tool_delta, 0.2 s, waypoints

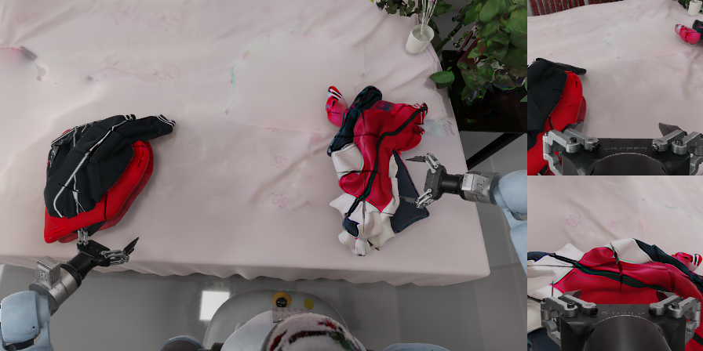R 394 919 338, -55 74 39, 21 -33 92, 104. L -378 911 190, 35 60 72, 90 0 -43, 104. Camera 1127, 0 94 35, 100 0 0

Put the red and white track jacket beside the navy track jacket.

R511517528515491476500
